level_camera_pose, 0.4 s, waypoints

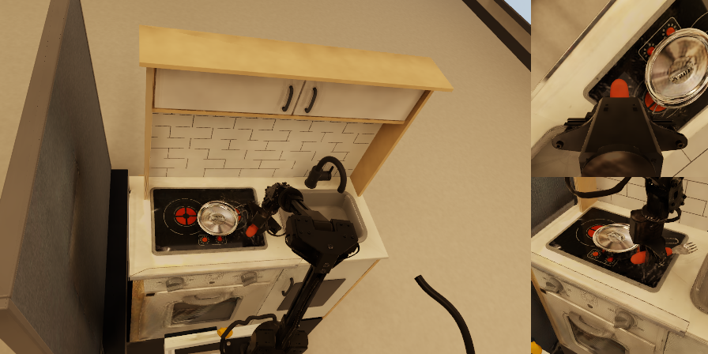R 173 793 539, -13 99 9, -82 -16 55, 22. Camera 847, 18 74 65, 97 -24 0
R543698385487599509418484555022

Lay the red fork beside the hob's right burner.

R544704384485599509414483548012
